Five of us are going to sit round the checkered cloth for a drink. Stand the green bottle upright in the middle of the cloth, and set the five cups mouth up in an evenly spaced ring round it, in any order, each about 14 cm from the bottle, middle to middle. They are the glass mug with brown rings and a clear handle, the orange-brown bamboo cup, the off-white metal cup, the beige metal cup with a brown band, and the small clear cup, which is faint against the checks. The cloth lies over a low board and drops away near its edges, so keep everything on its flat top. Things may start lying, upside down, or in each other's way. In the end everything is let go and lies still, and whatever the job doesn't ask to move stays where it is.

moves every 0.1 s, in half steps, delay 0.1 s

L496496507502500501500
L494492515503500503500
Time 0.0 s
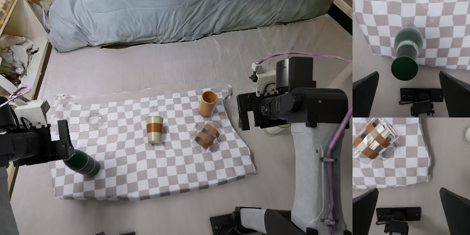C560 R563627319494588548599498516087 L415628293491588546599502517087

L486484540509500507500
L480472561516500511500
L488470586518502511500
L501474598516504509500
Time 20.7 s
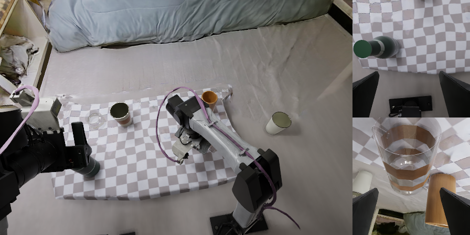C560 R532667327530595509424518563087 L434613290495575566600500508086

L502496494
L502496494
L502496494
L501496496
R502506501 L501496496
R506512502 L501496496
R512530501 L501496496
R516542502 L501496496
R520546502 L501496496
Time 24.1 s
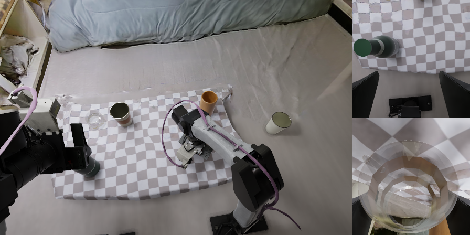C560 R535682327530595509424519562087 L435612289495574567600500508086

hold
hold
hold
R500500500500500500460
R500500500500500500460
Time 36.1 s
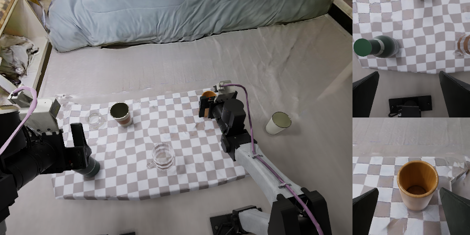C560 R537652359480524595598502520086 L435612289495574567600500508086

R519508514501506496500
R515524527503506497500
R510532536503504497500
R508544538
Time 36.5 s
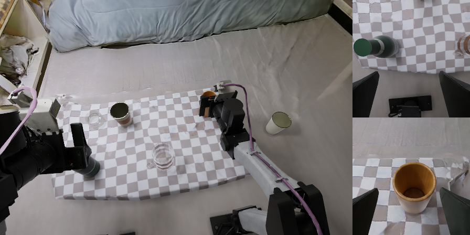C560 R537655362481522596598502519086 L435612289495574567600500508086

R507546535
R505530533
R506520529
R506508523505502497500
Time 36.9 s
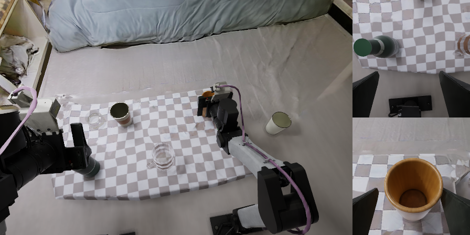C560 R537664367482525595598502518087 L435612289495574567600500508086

R507500519505502497500
R509494513505502497500
R509490511505502497500
R510488509505502497500
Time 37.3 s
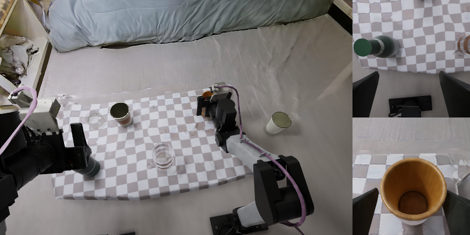C560 R537666368482525595598502518087 L435612289495574567600500508086

R510488509505502497500
R508488509
R507490506
R505492506
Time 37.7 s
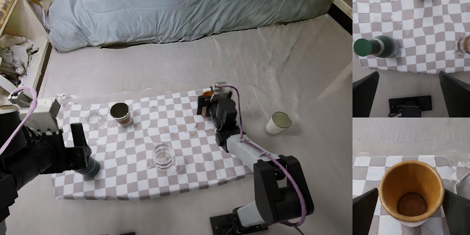C560 R537665368482524595598502518087 L435612289495574567600500508086

R505492506
R505492506
R505494506
R505494506
R505496504
R505496504
R505496504
R505496504
R505496504
R504496501
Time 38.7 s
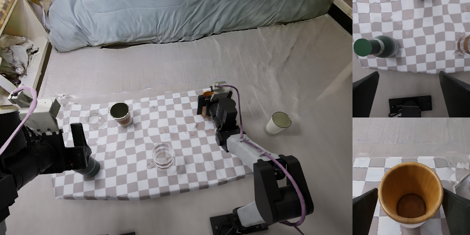C560 R538665369482523596598501518087 L435612289495574567600500508087

R502496501
hold
hold
R500498500500500500460
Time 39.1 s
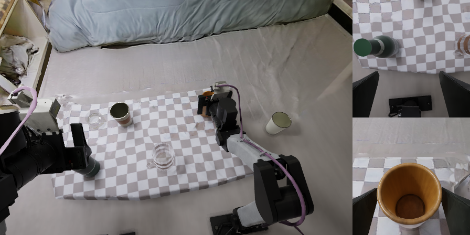C560 R538665369482523596598500518087 L435612289495574567600500508087

R500500500500500500460
R500500500500500500460
R500500500500500500460
R501500498500500500460
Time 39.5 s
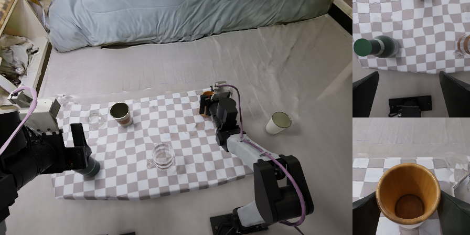C560 R538665369483523596598500518070 L435612289495574567600500508087

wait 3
R500494500
R500486500
R500474500
R500460500
R492446500504498501490
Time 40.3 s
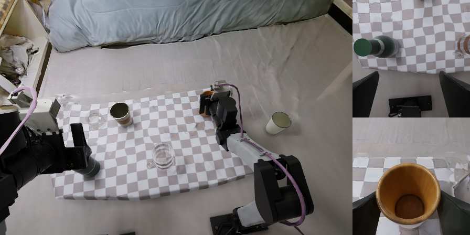C560 R538665370483526595598500518070 L435612289495574567600500508087

R482432499506494502490
R451418503512486503490
R423406507517480505490
R381408509517470505490
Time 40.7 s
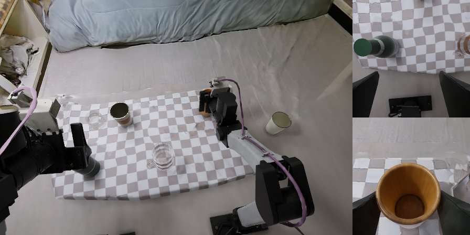C560 R534659371481526595598500520070 L435612289495574567600500508087

R354424508513462504490
R338450507512456503490
R334484506504456501490
R338508497500458500490
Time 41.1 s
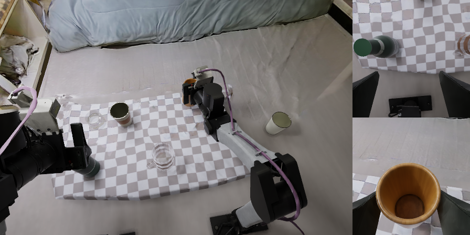C560 R510650374461519590592500539070 L435612289495574567600500508087

R344508493502460501490
R362508487504464501490
R377508486505468504490
R398510485503474503490
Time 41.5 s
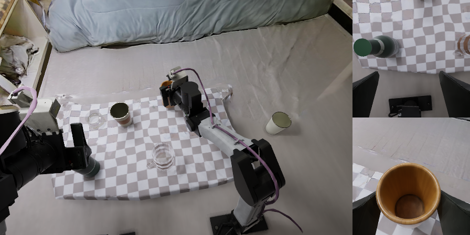C560 R488654373445519582583500556070 L435612289495574567600500508087

R413514485504478501490
R437520488500484500490
R457526492498488499490
R472528496496492499490
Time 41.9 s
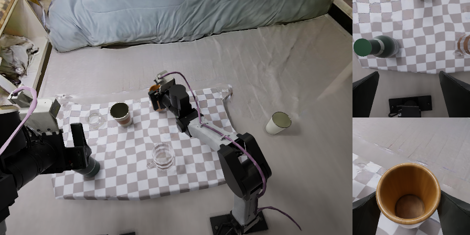C560 R479660372440521577579500562070 L435612289495574567600500508087

R478526498496494499490
R480514496498494499490
R481506494
R481502493
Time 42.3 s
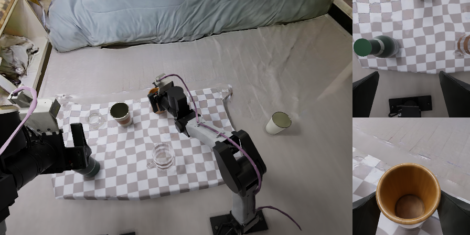C560 R478665373440524576578500562070 L435612289495574567600500508087

R483502493
R483502493
R484502491
R484502491
R484502491
R484502491
R484502491
R484502491
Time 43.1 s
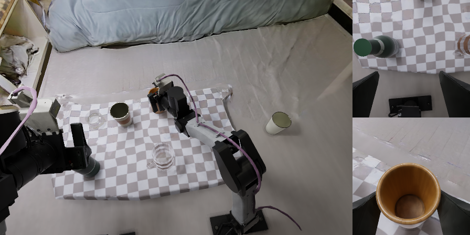C560 R478665373439523576578500562070 L435612289495574567600500508087

R487502494
R491502495
hold
hold
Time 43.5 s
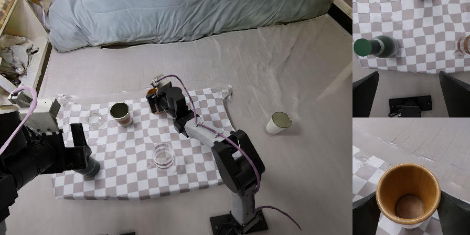C560 R476665372438523575577500564070 L435612289495574567600500508087

hold
R500502500498500499518
R500502500498500499518
R500502500498500499516
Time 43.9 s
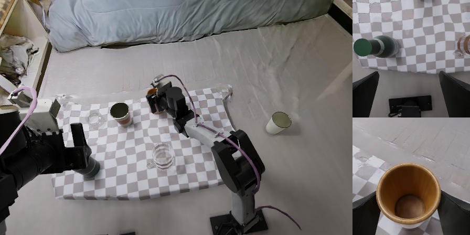C560 R476664372438522575577500564086 L435612289495574567600500508087

R502504499
R502506499
R504506499
R504506499
R507500496
R510494493
R517484486
R522468481
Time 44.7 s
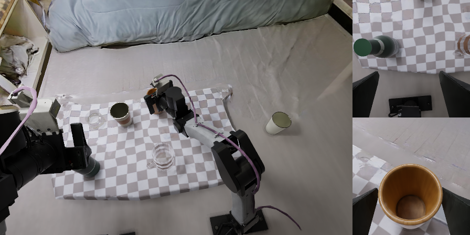C560 R476665372437524574576500564086 L435612289495574567600500508087

R530446469
R538424461
R548420462503504503500
R557432467500506500500
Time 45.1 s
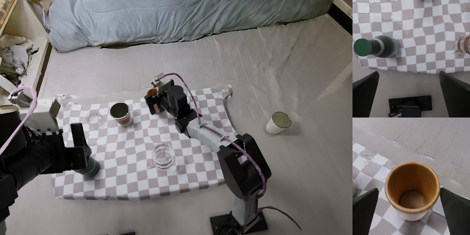C560 R478657368437523574576500565086 L435612289495574567600500508087

R581462479488514497500
R604482492481522493500
R636492504475534493500
R652492506473542494500
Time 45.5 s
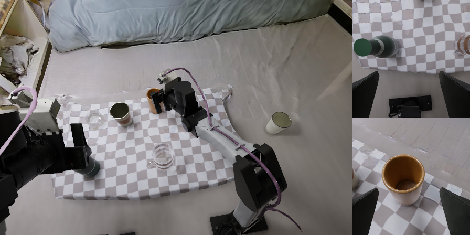C560 R490655365443535574580503560086 L435612289495574567600500508087

R660484507474548495500
R665476506474552495500
R665468506478554496500
R665462506480556496500
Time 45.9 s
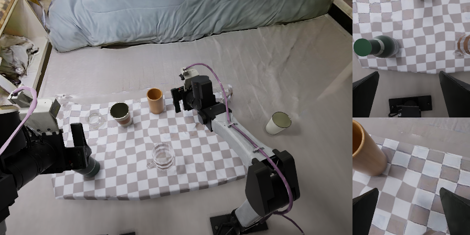C560 R515660365464555575592507539086 L435612289495574567600500508087

R668462502483556495500
R667464498483558495500
R668468494483558493500
R669470492483560493500
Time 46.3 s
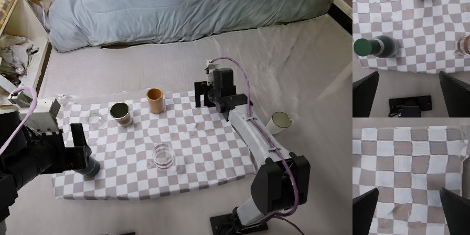C560 R540659365487568572599506512086 L435612289495574567600500508087

R668480488482560491500
R668494486480560490500
R668510480476560491500
R670516474475560493500
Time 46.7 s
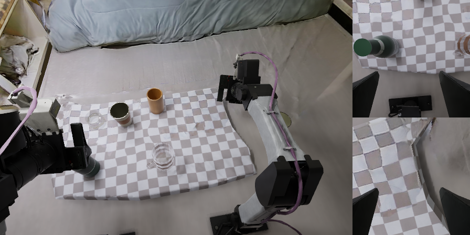C560 R566657363509577563599502483086 L435612289495574567600500508087

R667514471477560491500
R663510468479558492500
R649510468484554491500
R637512466486550492500
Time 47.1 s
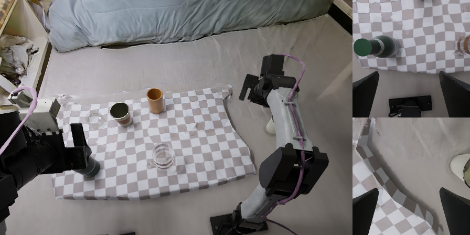C560 R591659360527583548590496456086 L435612289495574567600500508087

R616518467488542492500
R603522467488538492500
R579530471489530495500
R562534474491524495500
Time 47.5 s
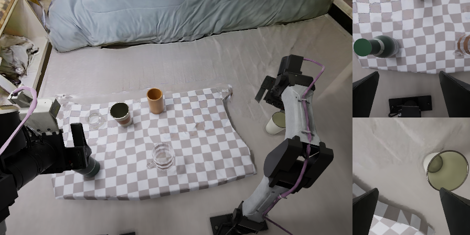C560 R605662357535585539582492443086 L435612289495574567600500508087

R542528479495518496500
R528524481495514496500
R521524477493512496500
R517526476492510498500
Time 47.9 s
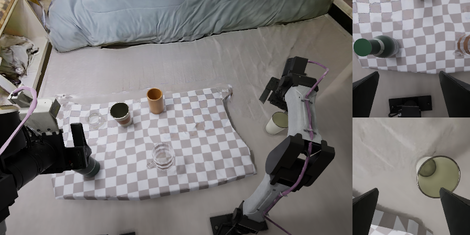C560 R609663357538584538579491439086 L435612289495574567600500508087

R515524475492510498500
R515520475492510498500
R515518475492510498500
R515518475492508498500
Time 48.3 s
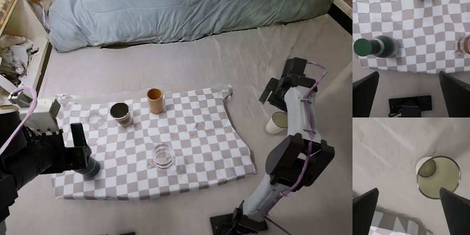C560 R610664357539584537579491439086 L435612289495574567600500508087

R515518475492508498500
R515518475492510498500
R515518475492510498500
R515518475492508498500
R515518475492508498500
R515518475492508500500
R515518475492508498500
R515516475492508498500
R515516475492508498500
R515516475492510498500
R515518475492510500500
R515516475492508498500
R515516475492508498500
R515516475492508498500
R515518475492508500500
R515516475492508498500
R512514479494508498500
R509512482494506498500
R509510484496506499500
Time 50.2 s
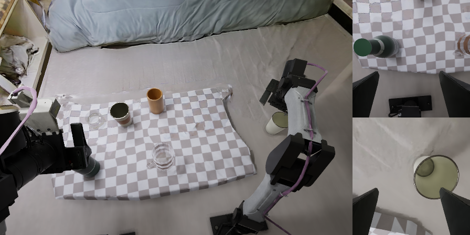C560 R610666356539585535578490438086 L435612289495574567600500508087

R509508484496506499500
R509508484496506499500
R514510487496506499460
R521514492496506499460
R529532494496506499469
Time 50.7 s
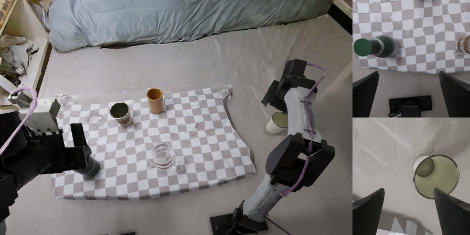C560 R611666356539585535578490438048 L435612289495574567600500508087

R534548499496506499490
R527562493494504500495
R517570484491502502500
R510566480491502502500
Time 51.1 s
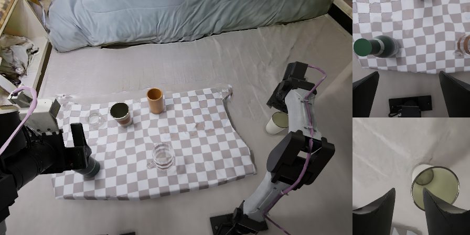C560 R615672358541584536576490436039 L435612289495574567600500508087

R508556479491502502500
R507544481491502502500
R507536481493502502500
R507528481494502500500
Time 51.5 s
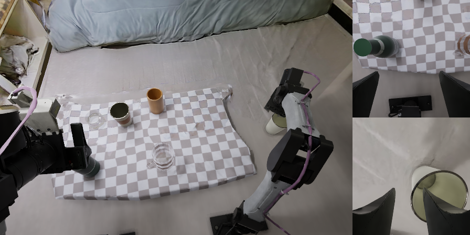C560 R615677358541584535576490436039 L435612289495574567600500508087

R505522483494502500500
R505516483494502500500
R506514485
R506514485
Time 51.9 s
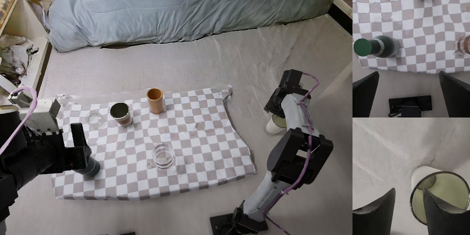C560 R615678357541584535576490436039 L435612289495574567600500508087

R504514485
R506514485
R506514485
R506514485
R506514485
R506514485
R506512485
R505508489
R502508492
R502508492
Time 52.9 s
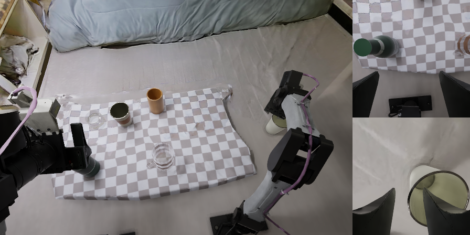C560 R616679356540585534576489436039 L435612289495574567600500508087

R502506492
R502506492
R502506492
R502506492
R502506492
R502506492
R502506492
R502504494
R504502495
R503502497
R503502497
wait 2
R500500500500500500462
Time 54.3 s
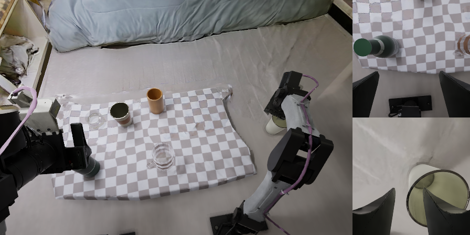C560 R616680356540585533576489436039 L435612289495574567600500508087

R500498500500500500462
R499498502500500500483
hold
hold
